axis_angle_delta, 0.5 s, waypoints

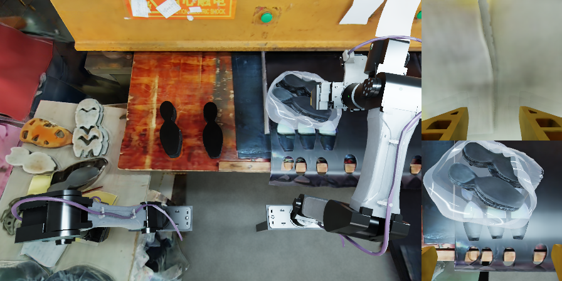R 276 -277 446, 47 -1 -88, -1 -100 1, 93. L -30 477 35, 0 -2 -100, -24 -97 2, 36. Camera -71 46 1064, 35 1 -94, -1 -100 -2

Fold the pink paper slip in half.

left position: 0.1 0.3 -2.0; rotation: 0.92 0.30 0.27 0.5; gripper: 3.6
